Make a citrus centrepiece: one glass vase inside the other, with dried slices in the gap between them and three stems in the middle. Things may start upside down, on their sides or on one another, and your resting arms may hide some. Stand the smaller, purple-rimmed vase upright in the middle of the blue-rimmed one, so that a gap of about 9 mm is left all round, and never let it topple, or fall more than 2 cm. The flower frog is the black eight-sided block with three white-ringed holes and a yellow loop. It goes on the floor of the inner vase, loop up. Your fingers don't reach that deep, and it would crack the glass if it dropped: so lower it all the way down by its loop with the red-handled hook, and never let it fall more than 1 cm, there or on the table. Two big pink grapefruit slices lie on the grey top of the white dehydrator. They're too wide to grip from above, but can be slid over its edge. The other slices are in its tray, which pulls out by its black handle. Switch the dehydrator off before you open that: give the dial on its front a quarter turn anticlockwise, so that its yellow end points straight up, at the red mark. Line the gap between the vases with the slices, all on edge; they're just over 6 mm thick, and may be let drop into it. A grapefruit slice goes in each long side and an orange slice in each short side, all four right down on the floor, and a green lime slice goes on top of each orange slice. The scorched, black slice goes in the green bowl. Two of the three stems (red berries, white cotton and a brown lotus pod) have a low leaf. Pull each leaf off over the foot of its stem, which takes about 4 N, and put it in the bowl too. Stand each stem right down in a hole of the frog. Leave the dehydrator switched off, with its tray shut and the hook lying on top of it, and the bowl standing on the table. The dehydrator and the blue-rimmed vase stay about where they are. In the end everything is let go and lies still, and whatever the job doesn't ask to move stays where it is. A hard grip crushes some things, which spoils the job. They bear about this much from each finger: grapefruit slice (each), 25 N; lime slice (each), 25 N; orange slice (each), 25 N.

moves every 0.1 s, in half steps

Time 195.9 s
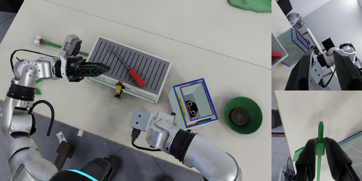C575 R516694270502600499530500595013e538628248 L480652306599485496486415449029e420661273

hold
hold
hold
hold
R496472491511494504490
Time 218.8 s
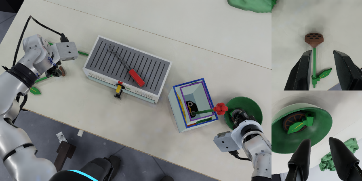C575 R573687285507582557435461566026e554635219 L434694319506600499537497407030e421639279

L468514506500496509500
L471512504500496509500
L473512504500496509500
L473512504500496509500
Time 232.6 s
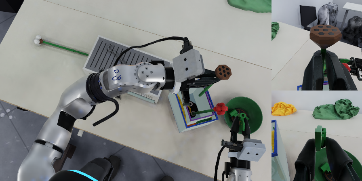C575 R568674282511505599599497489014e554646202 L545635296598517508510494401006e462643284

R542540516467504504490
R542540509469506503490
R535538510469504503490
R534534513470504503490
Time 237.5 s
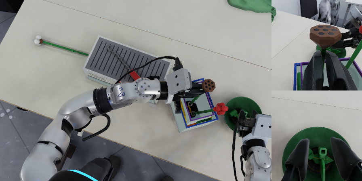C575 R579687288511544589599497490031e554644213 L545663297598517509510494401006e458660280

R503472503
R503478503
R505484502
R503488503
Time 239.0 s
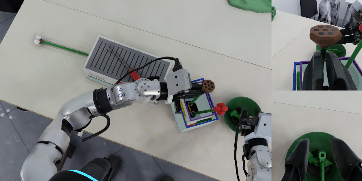C575 R579684289511543590599497489031e555643213 L545664297598517509510494401006e458660280

L501520502
L501518502
L503516501
L502516499
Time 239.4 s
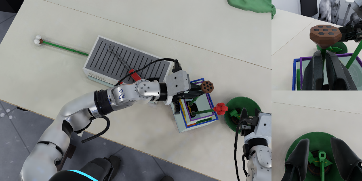C575 R579684289511543590599497489031e555643213 L545667297598517509510494401006e458662279

L502518499
L500512500
L502506499
hold
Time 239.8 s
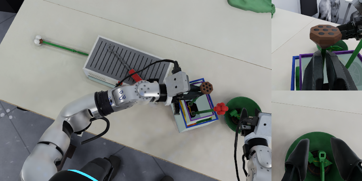C575 R579684289511543590599497489031e555643213 L545669297598517509510494401006e458662279

hold
L500502500499500498514
L500502500499500498512
L500502500500500500510
hold
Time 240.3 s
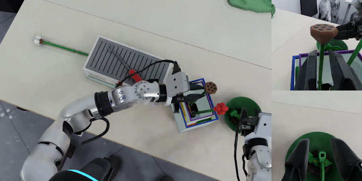C575 R579684289511543590599497489031e555643212 L545669297598516509510494401017e458663279

hold
hold
R500488485500500500540 L482494499
R499478470500500500540 L463486497
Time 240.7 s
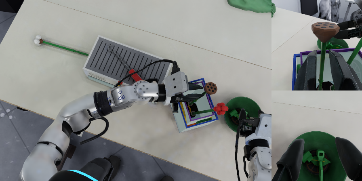C575 R580683287512543589599497488054e555642211 L543669297598518509510495401017e456663279

R495480474501500502537 L467484495
R489480476503498501517 L473476490498502496532
R491476471501498502507 L473472495497500497532
R495468460 L467468495497500497520
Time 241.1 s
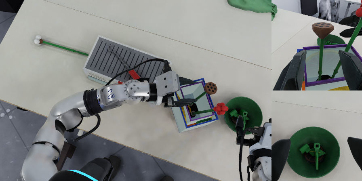C575 R580679281513543589599496488081e555637206 L538666296598517509510495401047e451663280

R491468462 L466466493
R490480478 L478476495
R492490493 L489486496
R494498501 L497496499
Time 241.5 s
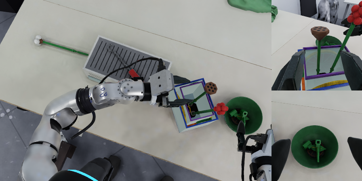C575 R579676277511543589599497489081e554633202 L535663296598517508509494401049e448662281

L496496502
L496498502
hold
hold
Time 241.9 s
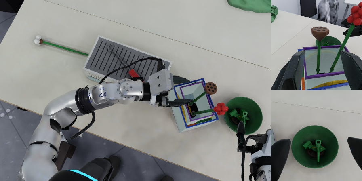C575 R579676277511543590599498489081e554632202 L534662296598516508509494401049e447662281

hold
hold
L485502511503484501468
L471506522503466501468
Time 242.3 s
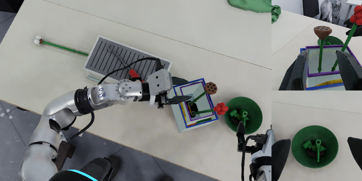C575 R579676277511543590599498489081e554632202 L533663297598517514515494401030e446663280

L460508527503456501480
L458504528500454500500
L457502531499454503500
L457504531499454503500
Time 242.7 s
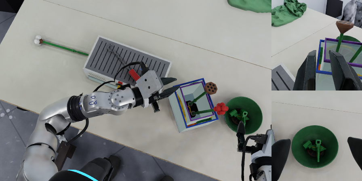C575 R579676277511543590599498489081e554632202 L525664303590518541542494409018e442667278

L453506532497454503500
L452508531495454502500
L450506530491454500500
L447508529489456501500
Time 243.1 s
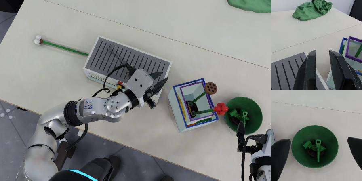C575 R579676277511543590599498489081e554632202 L516666309574521563566492425018e441670275

L442508531487456500500
L439510530486456498500
L436510529483456497500
L435510530482458495500
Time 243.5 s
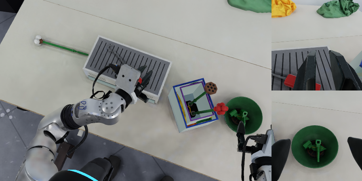C575 R579676277511543590599498489081e554632202 L505667315555527579583485447018e440673272

L433510531481458491500
L430512530480460489500
L428512531479460488500
L424512531479460488500
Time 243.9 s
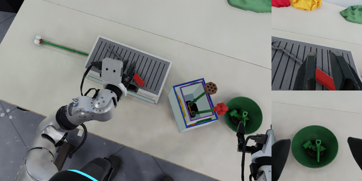C575 R579676277511543590599498489081e554632202 L494669320538533586592477469018e439674270

L422514531478462486500
L421516530480464485500
L444512521486476489500
L444514521486476489500
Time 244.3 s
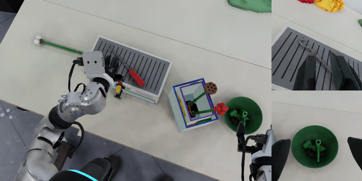C575 R579676277511543590599498489081e554632202 L480671326521541589594465493018e436675268

L436518523484474485500
L443518520486476489500
L441518520487476486500e492508488
L436522523486474484500e492506488
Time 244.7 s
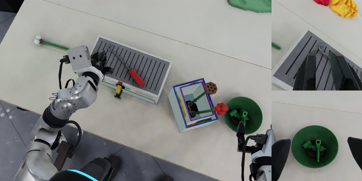C575 R579676277511543590599498489081e554632202 L471672329513545588591459508018e434676267

L441522520487476486500
L442524522487478486500
L436528523487476482500
L443528520489478485500
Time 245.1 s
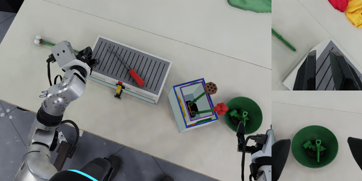C575 R579676277511543590599498489081e554632202 L458677333503552585582450527018e431677265

L441528520490478483500
L438532522489476481500
L445532519488478483500
L443534520490478483500
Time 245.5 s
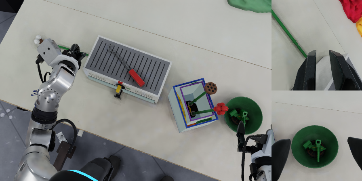C575 R579676277511543590599498489081e554632202 L448681337498557582571443541018e430677264

L438536519489478481500
L444534517490480483500
L444536517491480480500
L440540519490478478500
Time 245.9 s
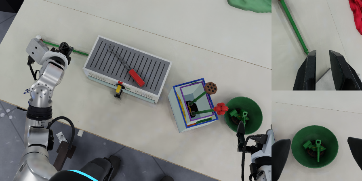C575 R579676277511543590599498489081e554632202 L439686339495561579560438551018e429676264

L448536515492480482500
L448536517489482481500
L453532517492484482500
L453532517492484482500
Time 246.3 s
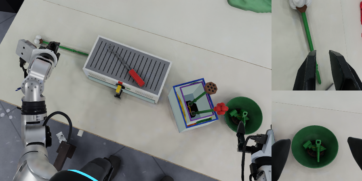C575 R579676277511543590599498489081e554632202 L429692342493566575544435562018e428675265

L471524509494490487500e507496510
L476518509495492489500e509494511
L477518508497494493500
L475520507495494494500
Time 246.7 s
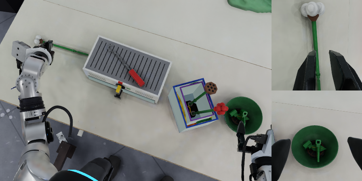C575 R579676277511543590599498489081e554632202 L424696344495569572531433567018e429674267

L481516507496496495500
L485512507497496497500
L490510507497498497500
L490508507497498497500
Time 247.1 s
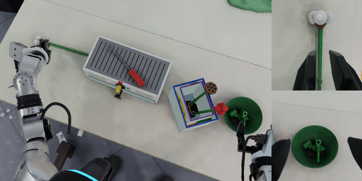C575 R579676277511543590599498489081e554632202 L421698345495571570526433569018e428672269

L487508506498498496500
L491508504
L497504503
Le507498506
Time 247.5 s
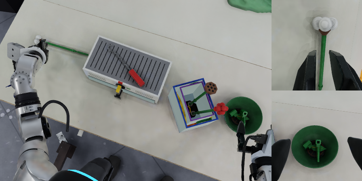C575 R579676277511543590599498489081e554632202 L419699346496571570522432570018e428671270

L503498503
hold
L500500500498502505500
hold
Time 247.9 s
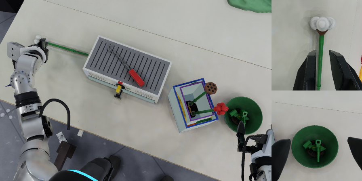C575 R579676277511543590599498489081e554632202 L419699346496571570523432570018e429671270

hold
hold
hold
hold
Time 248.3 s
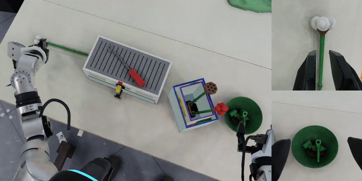C575 R579676277511543590599498489081e554632202 L419699346496572570524433570018e429671270

hold
L502502508
L503506516
L499518527
L496530530501498502500
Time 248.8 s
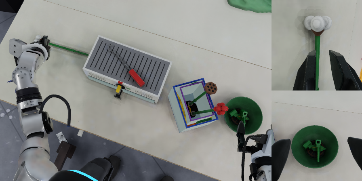C575 R579676277511543590599498489081e554632202 L420700349496571570524432569018e429669273

L493528519
L494524507
L495514504
L496504506
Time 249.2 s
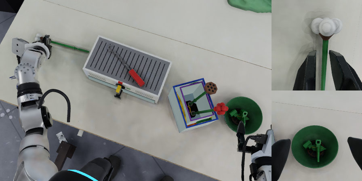C575 R579676277511543590599498489081e554632202 L420704351496571570524433570018e429665276

L497502503
L496500502500498500482
L496500502500498500482
L497502499498498501493
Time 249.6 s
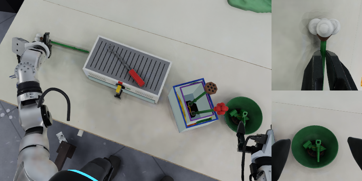C575 R579676277511543590599498489081e554632202 L420703352496571570523432570007e430664276

L497502497498500501494
L497502497498500501494
hold
L499472498
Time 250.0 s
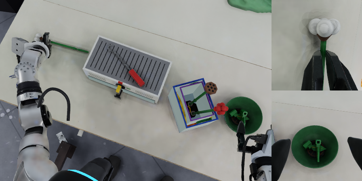C575 R579676277511543590599498489081e554632202 L419703352495572569524433571007e429664276

L499442498
L501444502
L505464506507500497494
L503486503
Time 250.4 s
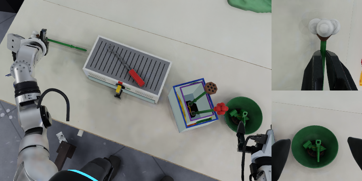C575 R579676277511543590599498489081e554632202 L419698351494573569525435571007e429665276

L503490503
L502492504
L502494505
L504494505
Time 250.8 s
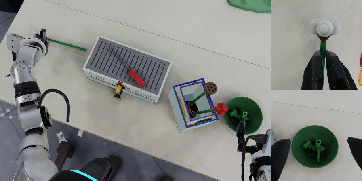C575 R579676277511543590599498489081e554632202 L419697351494572569524434571007e429665275

L503496503
L501496502
L501496502
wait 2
L503476503504512489494
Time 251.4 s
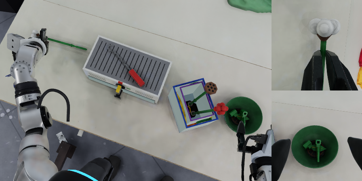C575 R579676277511543590599498489081e554632202 L419696352496571570524433570007e429665276

L505456502509524481494
L513444499512534473494
L523446494513536472494
L533446491514538474494
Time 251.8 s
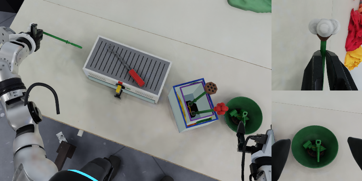C575 R579676277511543590599498489081e554632202 L421686352517565575525424560007e424659276

L539448489516538477494
L546452485518540483494
L552458483521540488494
L555462481524540495494
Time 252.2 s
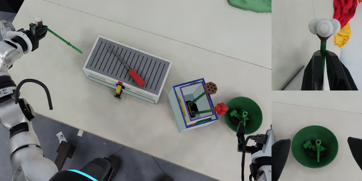C575 R579676277511543590599498489081e554632202 L429677350539553575530415544007e421655277

L557464480526538499494
L559464480529536502494e512518501
L562466478530536504494e514518502
L558468478531534506494
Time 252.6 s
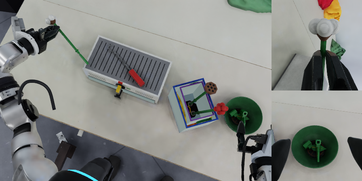C575 R579676277511543590599498489081e554632202 L440671347556540572538410521007e423658277

L555466477532532507494
L562472472531532510494
L566474467531532510494
L570470466534530511494
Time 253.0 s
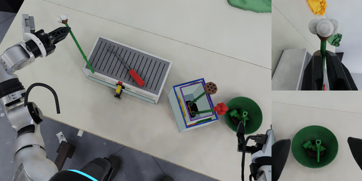C575 R579676277511543590599498489081e554632202 L451665342568530567544410496007e425661276

L571466463535530508494
L549478473523520507494
L547478472522518505494
L556476468525520506494
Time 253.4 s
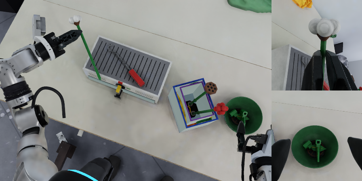C575 R579676277511543590599498489081e554632202 L459661338574523563546414478007e427664275

L552480470522518505494
L552478470522518505494e500512491
L558478464523518507494e500512491
L556476468522518505494
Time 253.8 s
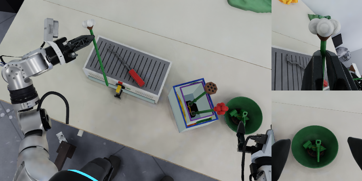C575 R579676277511543590599498489081e554632202 L470656332581517557546421459007e429667274

L558470464523518503494
L559474462524518504494
L558474464523516503494
L558472464524514504494
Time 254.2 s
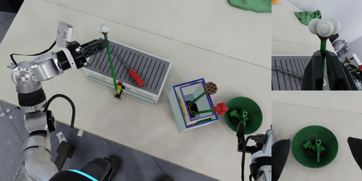C575 R579676277511543590599498489081e554632202 L480651326586511550542429443007e432668274

L560472464524514504494
L558474463525514506494
L559476462525514506494
L563474460524514504494
